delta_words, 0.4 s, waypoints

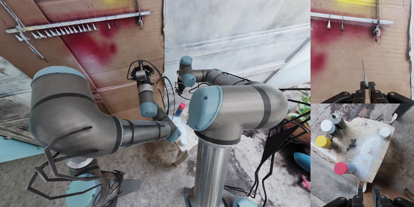R 171 709 601, 1 100 0, -69 0 -73, 20. L -104 372 550, -16 -14 98, 99 -6 16, 10. Camera 1214, -5 81 58, 100 6 0

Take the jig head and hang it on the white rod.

R right 0 tipaway 0 open 1 L left 40 up 134 away 51 tipaway 4 ccw 8 tipleft 14 close 10
